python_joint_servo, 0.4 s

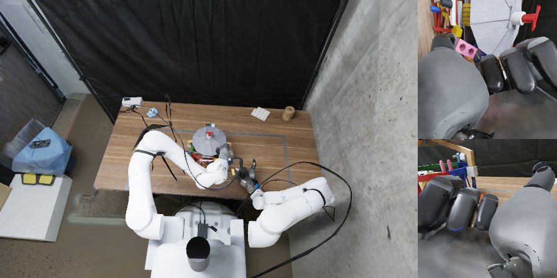R joints 33 -62 -157 -121 -159 14 55, 483 -224 122, 88 12 45, -24 -72 65, 83, tips -84 -118 230, -81 -216 229, -31 -138 134, -12 -143 127, 7 -146 125. L joints -49 12 119 -135 46 68 -70, 425 -48 249, 28 53 -80, 89 -45 2, 31, tips -53 150 220, -53 194 221, -18 147 127, 0 153 117, 17 159 112. Camera -125 -11 1378, 51 2 -86, 5 -100 1
right.servo_j([0.572, -1.086, -2.738, -2.119, -2.781, 0.244, 0.954])
right.gripper.move(0.083)
right.move_thumb(-0.084, -0.118, 0.230)
right.move_index(-0.081, -0.216, 0.229)
right.move_middle(-0.031, -0.138, 0.134)
right.move_ring(-0.012, -0.143, 0.127)
right.move_little(0.007, -0.146, 0.125)
left.servo_j([-0.854, 0.214, 2.082, -2.362, 0.803, 1.195, -1.227])
left.gripper.move(0.031)
left.move_thumb(-0.053, 0.150, 0.220)
left.move_index(-0.053, 0.194, 0.221)
left.move_middle(-0.018, 0.147, 0.127)
left.move_ring(0.000, 0.153, 0.117)
left.move_little(0.017, 0.159, 0.112)

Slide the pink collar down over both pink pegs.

right.gripper.move(0.085)
left.servo_j([-0.778, 0.123, 2.059, -2.160, 0.716, 1.112, -1.115])
left.gripper.move(0.000)
